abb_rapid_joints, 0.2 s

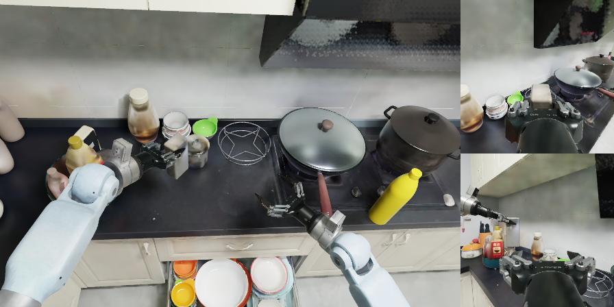R joints -129 -3 126 114 101 -22 -10, 531 -199 296, 75 66 -1, 66 -75 0, 103. L joints 70 68 -51 -85 -147 20 22, 629 70 354, 72 -58 -38, -62 -78 0, 41. Camera 1 2 1070, 64 -10 -76, -6 -100 7
T_ROB_R: MoveAbsJ [-129.1,-3.3,126.2,114.1,101.2,-21.7,-10.2], vmax, fine, tool0;
T_ROB_R: g_MoveTo 103.4;
T_ROB_L: MoveAbsJ [69.6,67.6,-50.6,-85.4,-147.0,20.4,22.1], vmax, fine, tool0;
T_ROB_L: g_MoveTo 41.2;

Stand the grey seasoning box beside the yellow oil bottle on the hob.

T_ROB_R: MoveAbsJ [-129.5,-6.5,125.9,113.1,101.6,-21.0,-9.5], vmax, fine, tool0;
T_ROB_R: g_MoveTo 103.6;
T_ROB_L: MoveAbsJ [72.0,69.8,-54.5,-84.3,-148.6,20.0,19.2], vmax, fine, tool0;
T_ROB_L: g_MoveTo 0.0;
